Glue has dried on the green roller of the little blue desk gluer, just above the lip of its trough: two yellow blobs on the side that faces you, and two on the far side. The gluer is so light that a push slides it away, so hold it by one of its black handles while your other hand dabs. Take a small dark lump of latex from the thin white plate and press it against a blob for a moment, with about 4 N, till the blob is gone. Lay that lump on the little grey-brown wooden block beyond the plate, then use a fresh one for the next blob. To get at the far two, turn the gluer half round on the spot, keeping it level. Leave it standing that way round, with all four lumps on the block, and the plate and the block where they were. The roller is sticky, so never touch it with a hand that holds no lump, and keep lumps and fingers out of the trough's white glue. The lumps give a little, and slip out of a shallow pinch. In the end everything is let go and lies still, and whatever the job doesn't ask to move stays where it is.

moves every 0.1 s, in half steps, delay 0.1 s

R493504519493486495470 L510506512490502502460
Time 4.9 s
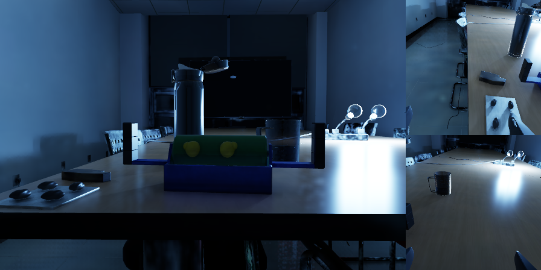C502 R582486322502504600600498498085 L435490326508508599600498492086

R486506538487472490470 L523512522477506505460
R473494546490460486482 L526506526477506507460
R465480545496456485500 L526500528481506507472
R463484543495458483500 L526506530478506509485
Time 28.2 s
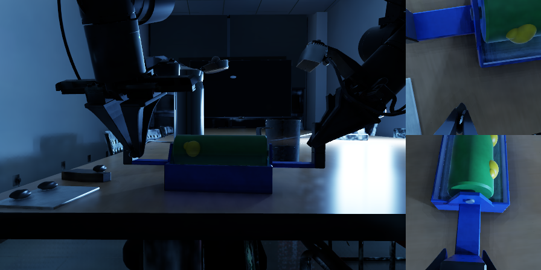C502 R543507366431572509514501599028 L487509354511594534595500468006

L535490511502480500495
L527496510502486500495
L525500510502488502495
L523502510502490502495
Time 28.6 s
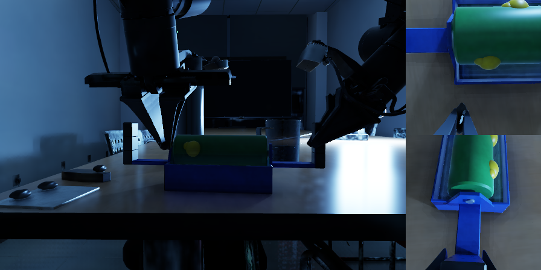C502 R543507366431572509514501599028 L494507356508593536598500479006

L519502507502492502495
L513500508502494500495
L513500508502494500495
L513500506
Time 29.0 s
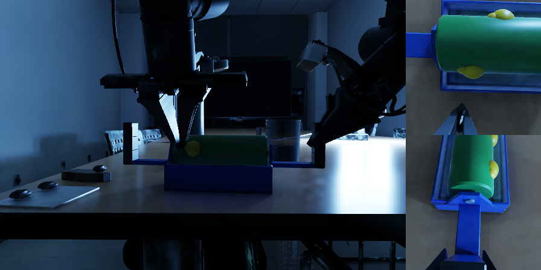C502 R543507366431572509514501599028 L498508357507592538599500483006

L513502506502494502495
L511500506
L505500505
hold
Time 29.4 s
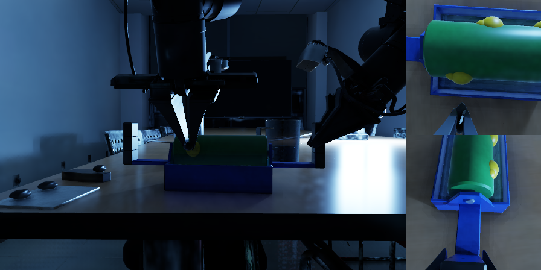C502 R543507366431572509514501599028 L501508358506592538599500485006

hold
hold
hold
hold
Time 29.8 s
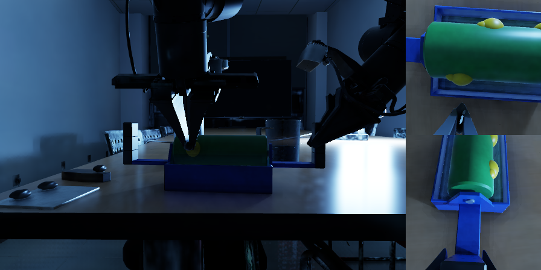C502 R543507366431572509514501599028 L501508358505592538599501486006

hold
L500504510
L502506516
L501506518
L499504518
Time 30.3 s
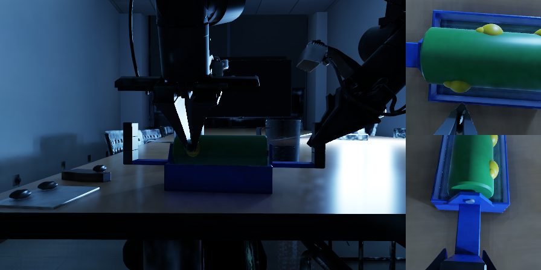C502 R543507366431572509514501599028 L501509361504592539599501487006

L500504516
L500504514
L502504512
L502504512
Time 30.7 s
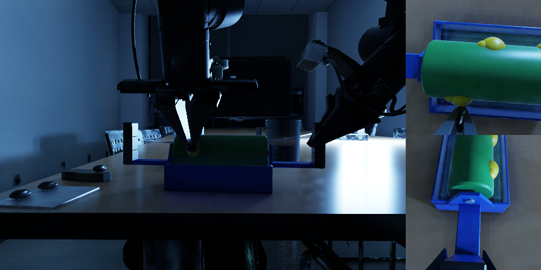C502 R543507366431572509514501599028 L501509363504592538599501486006

L500504510
L501500506
L503498505
L503498505
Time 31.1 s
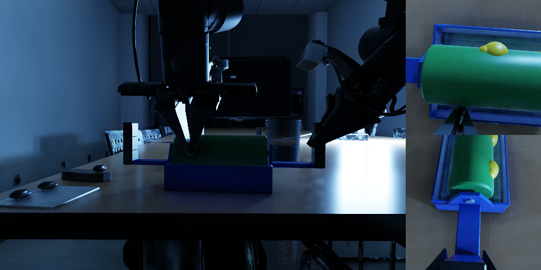C502 R543507366431572509514501599028 L501510364504592538599502486006

L504498503
L504498503
L504498503
L504498503
L504498503
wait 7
L496496489
L489492478
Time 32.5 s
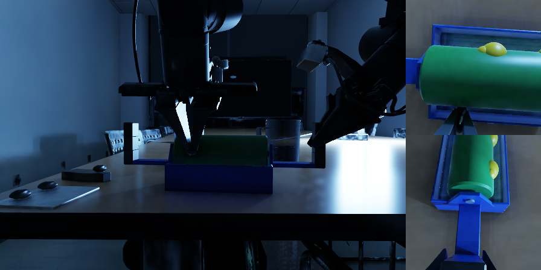C502 R543507366431572509514501599028 L502510364505592538599501486006

L480490473
L472490471496500501495
R498500490500510500490 L465496476495502503495
R495500479500518500490 L461500478493504503495
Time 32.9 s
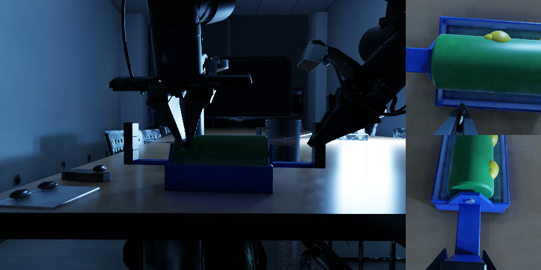C502 R543507365431571510515501599028 L499508360507592539599499485006

R491500468500532500490 L456502485494506501495
R489500466500540500490 L453502489494508501495
R488500470500546498490 L450504494494508501495
R488500476502548498490 L450506494494508501495
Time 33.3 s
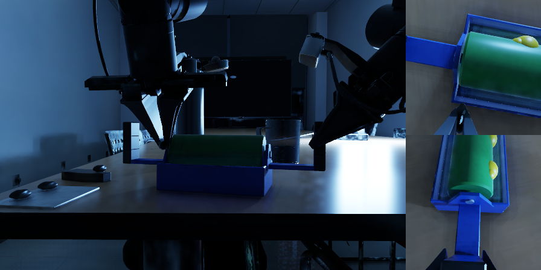C502 R540507357433571521532502595028 L492508360509592538598498482006

R489500482503550496490 L450508496492510501495
R488500486503552496490 L449508500492510501495
R489500490505556495490 L451508503492510501495
R491500495505558495490 L451506503492510501495
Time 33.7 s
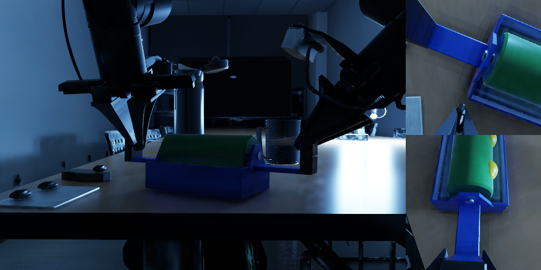C502 R534507347439571535553504585028 L483508362512593535598496478006

R490500498505560495490 L455506503492510501495
R491500503505562495490 L455506505492510501495
R493500507505564493490 L459506506492510501495
R493498507505564493490 L460506508490510500495
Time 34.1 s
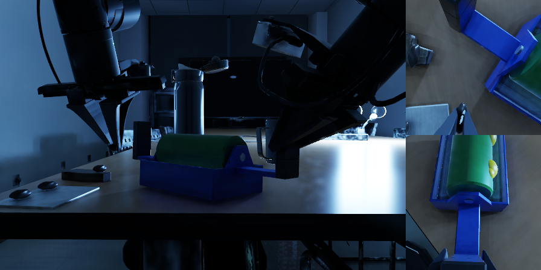C502 R526507341451572549573504568028 L474509366514593533596495474006

R491498507507564495490 L464510511490510500495
R487498506507562497490 L466510511488510500495
R482496509507562497490 L472508514488510500495
R478496509506560499490 L476506514488510500495
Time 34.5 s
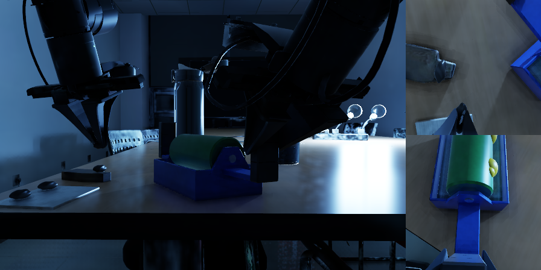C502 R518507338472574562592501540028 L467508373517593531595493468006

R478496513506560499490 L479506515488510500495
R476496512506558499490 L481506515488508500495
R476496514507558497490 L484510514488508500495
R474496514509556497490 L486514512488508500495
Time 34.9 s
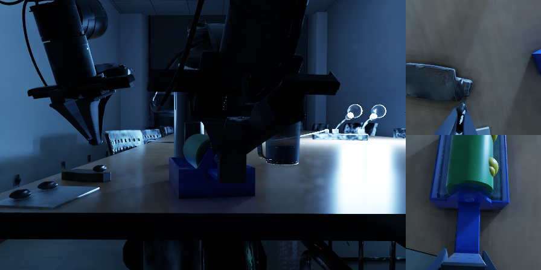C502 R511507338490574566599500515028 L464508379519594529593492465006

R477496517509556495490 L489518506488508500495
R481496519509556495490 L490522502488508498495
R483496522511552496490 L492526499488506498495
R490496523511544494490 L495526495490502500495
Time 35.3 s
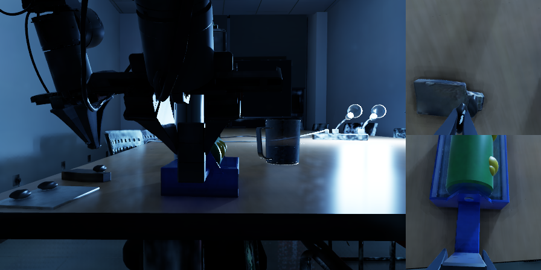C502 R501507339510575565599500486028 L462510384521594526592490461006

R495496521511536494490 L498522490492502501495
R505498517509524491490 L498514488492502501495
R508498515509520491490 L500516488494500499495
R505496519509520491490 L500520486492500499495
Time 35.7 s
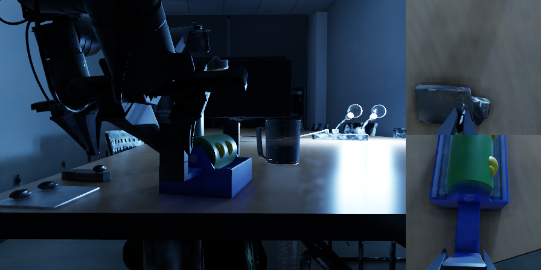C502 R497507340522575562595499467028 L461513386521595525591490461006

R503498519511518492490 L498520486492500499495
R505498519511518492490 L498518488492500499495
R503498521509518491490 L500520486492500501495
R503498523509518491490 L500522486492500501495
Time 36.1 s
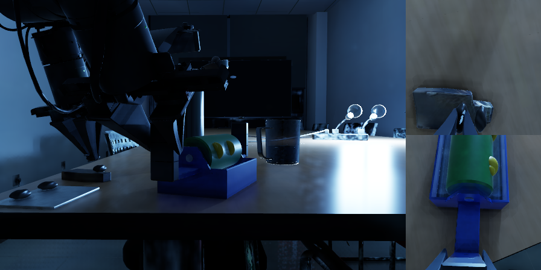C502 R495507341528575560591499458028 L461515386521595525592490461006

R507498519509512491490 L498518486492500501495
R514498516510506489490 L498512484492500501495
R516498517509504491490 L498510484492500501495
R514498516509502491490 L498508484494500501495
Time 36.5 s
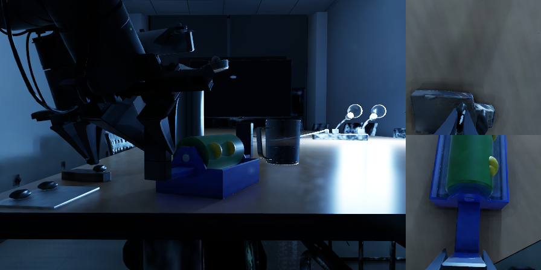C502 R494507342530575559589499455028 L461516386521595525592490461006

R514498516509502491490 L498508484494500501495
R516498517509502491490 L498508484492500501495
R514498514509502491490 L500502488
R514496514509502491490 L499502492
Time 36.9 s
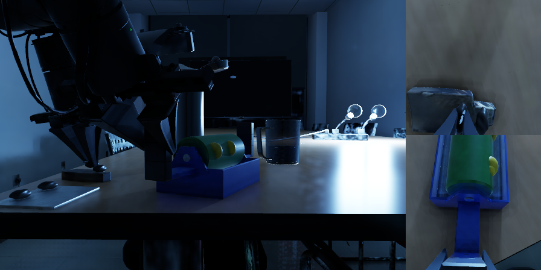C502 R494507342531575559589500454028 L461517385521595523592490461006

R512496512507502493490 L501502496
R507498507505500495490
R503498505
hold
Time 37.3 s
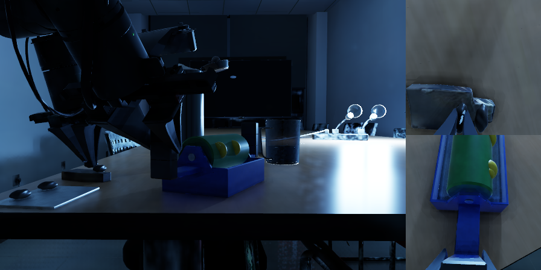C502 R495507343533572561589499453028 L461517384520595522592489461006

hold
hold
R500498500500500500523 L500500500500500498514
R500500500500500500523 L500500500500500498511
R498500498498500502518 L502500500500500500507
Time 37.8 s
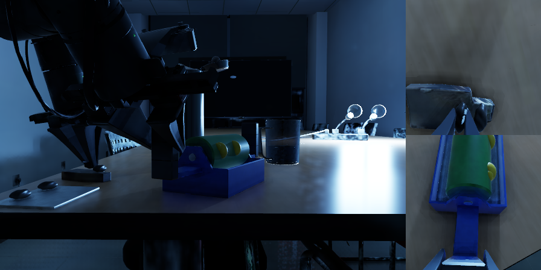C502 R496507344535570562588497453039 L461517384521595521591489461012

R487500492497500508500
R487502492497498508500
R489502492497500506500
R492500497
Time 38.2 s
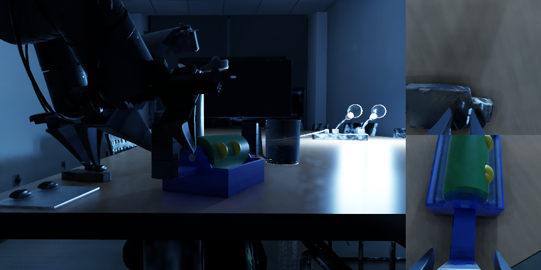C502 R496507344535570562588496453049 L461517384521595521591488461016

R496498497
hold
R504474503 L498490498
R509442509 L497482493
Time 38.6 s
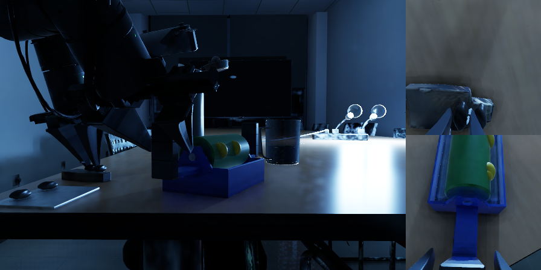C502 R496507344534571561588497453049 L461517384521595522591489461016

R510444512500498500500 L497480493
R523456524500482498500 L497476491
R531460537502466500500 L498472490
R530464553506458503500 L496476483502502500500
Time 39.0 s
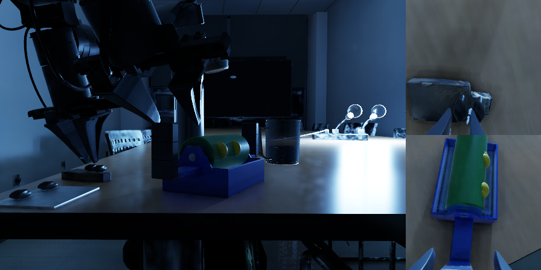C502 R499499346531572562591496459049 L461515383521595521591489461016

R527474561507454505500 L495482479502504502500
R523488560506452503500 L493486479502506502500
R523492560506452503500 L493488479504508503500
R523492560506452503500 L493492477504508503500
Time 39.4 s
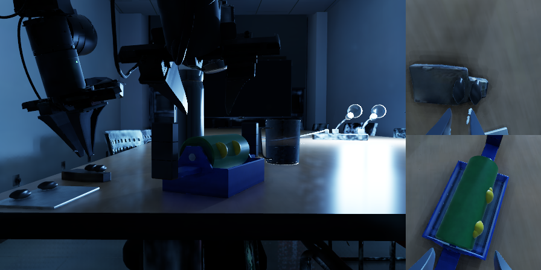C502 R507497355512572569599498485049 L460512379520596521591489460016

R523492560505452505500 L493494477504508503500
R523492558507452505500 L492498472506508503500
R523490558507450505500 L490502470506510503500
R521488558510450503500 L488504470506510503500
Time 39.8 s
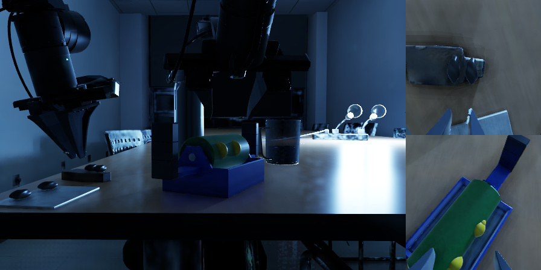C502 R515498366491572569599500513049 L458513373520596520589491455016

R523486558510450503500 L488504470506510503500
R524486556510450503500 L487502468505510505500
R524486556508450503500 L489502468505510505500
R523488558508452503500 L489502468505510505500
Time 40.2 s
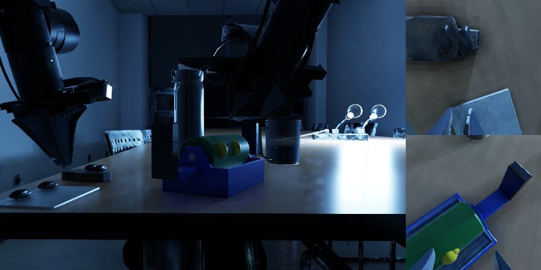C502 R522498376470570564591501541049 L456514366519596521586494450016

R524488554508450503500 L489502468506510503500
R525490550506450503500 L488502472506510503500
R523492548506452503500 L490502474506508503500
R510494528504466503500 L494500485504506503500
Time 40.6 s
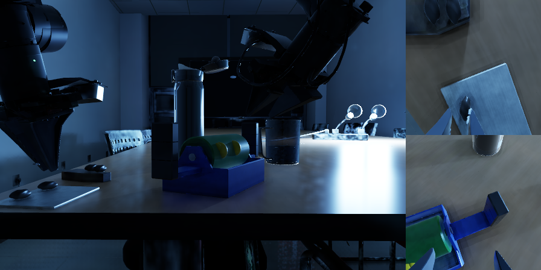C502 R529497387452568555577502564049 L454515360518596521584496445016

R507498523504470503500 L495500491
R504498527504468503500 L497502493
R510500530504470503500 L497502493502504500500
R511502518504480503500 L497500495
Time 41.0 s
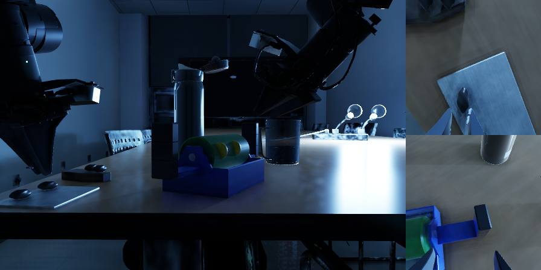C502 R532497393442567546564502577049 L453516358518596521583497444016

R498504510504482503500 L498500498
R492504511504480503500
R492506511503482505500
R497508508501484504500 L500500498
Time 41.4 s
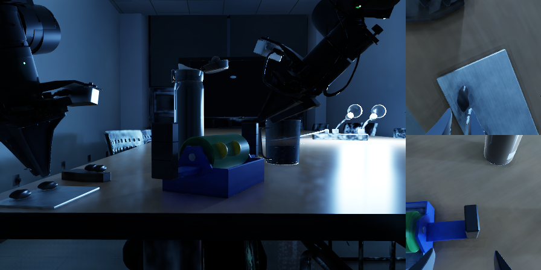C502 R533500396438567540555501584049 L453517357518596522582498443016

R498506510503486505500
R497504510504486503500
R495502509504486503500 L500500500502502500500
R495498503501490504500
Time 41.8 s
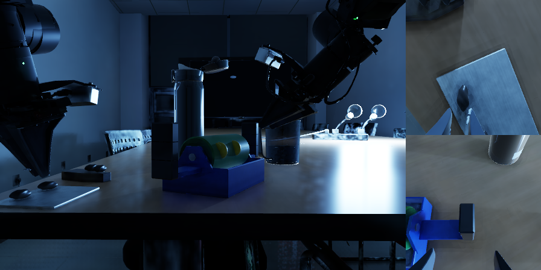C502 R533502398435567536549501587049 L453517357518596522582498442016

R496496499501494504500
R496492501501496504500
R496492501503496505500
R496494501
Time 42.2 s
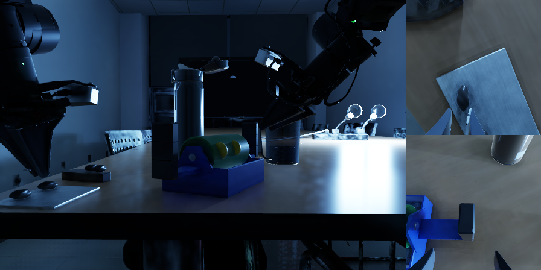C502 R533502398435567535548501588049 L453517357518596523581499442016

R496494501
R497492504
R499494504
R500496502
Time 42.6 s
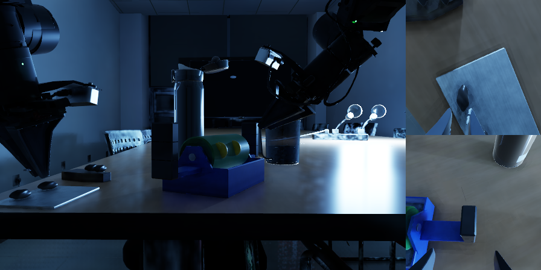C502 R532502398433566534547502588049 L453517357518596523581499442016

hold
hold
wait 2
R487508508 L504506503500500500509
R476514514 L505512507500500500509
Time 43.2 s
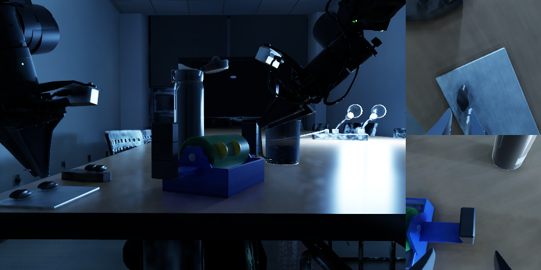C502 R532501399433565535546501589049 L453517357518596523581499442020

R472516514 L505516507500498500505
R481510507 L504514503
R488506510 L502512502
R492508511 L501512504
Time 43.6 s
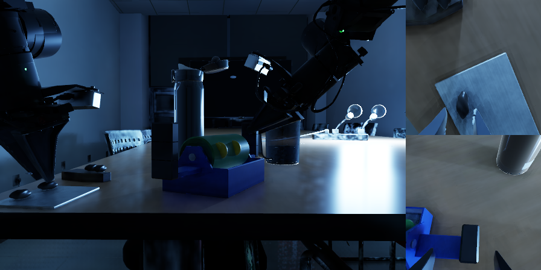C502 R528504400432565533545501589049 L454518358518595524581499442024

R492510511 L502512502
R491510509 L502512502
R489508508 L501512504
R489510508 L502512502
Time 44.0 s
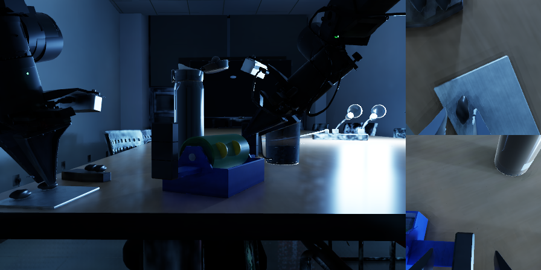C502 R526506402432565534545501589049 L454519359518595524581499442024

R491508509 L502510502
R495504505 L502508502
R499500504 L502506500
R501500504 L500504500
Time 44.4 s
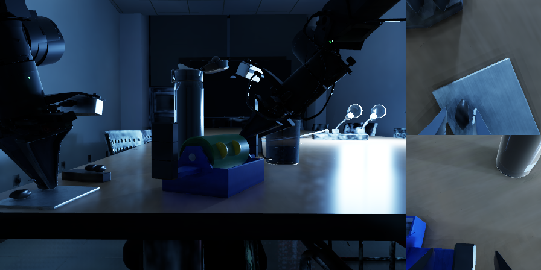C502 R524507402432565534545501589049 L454520359518596523581499442024

R501500504 L500504500
L500504500
hold
hold
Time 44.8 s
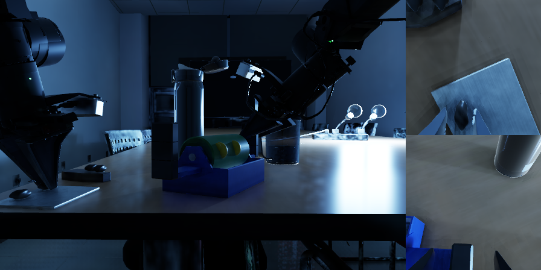C502 R525507403433565534546501589049 L454521359518596523582499442024

hold
hold
R500498500500498500460 L500500502500500500476
R500500500500498500460 L500500502500500500476
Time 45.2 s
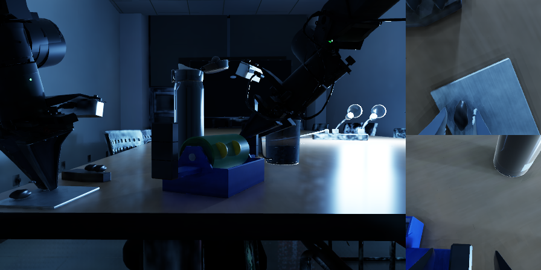C502 R525507403433566535546501589042 L454521359518596523582499442018

R501502496498500500465 L500500500500500500489
R500502498498500500483 L500500500500500500495
R502502498498500500487 L500500500500500500495
R502502498498500500487 L500500500500500500495
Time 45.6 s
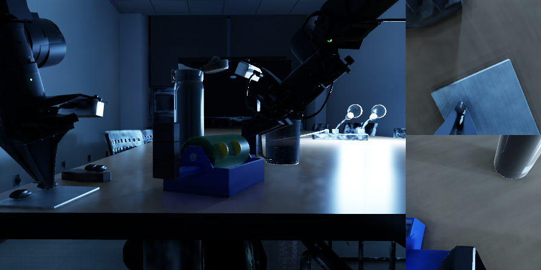C502 R524507403433565534546501589014 L454521359518596523582499442006

R500502498498500500487
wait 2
R511502492498510500490 L505474497500498498495
R522502487498520500490 L511448494499494496495
R534502479498532500490 L524430488499488492495
R542500476498540500490 L535430481498484488495
R528500486498528500490 L525460482497488491495
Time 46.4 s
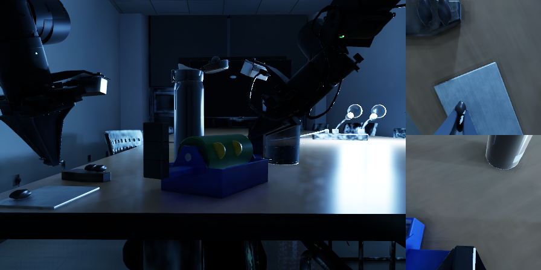C502 R528507400438565543557500582014 L457512359519595525584497446006

R526500486498530502490 L529462480496488489495
R534500479500536500490 L538454477496484487495
R525498482498528500490 L535458483498488488495
R523498479500530502490 L539460482498486488495
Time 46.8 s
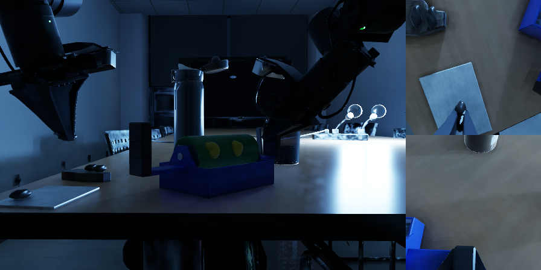C502 R533507396448566554572500570014 L464504356522594525588491454006

R529498470500538502490 L546458477498482488495
R521498479500528500490 L535464481500488490495
R520498477500530500490 L536470487500486490495
R525498467500538500490 L547474487498484490495
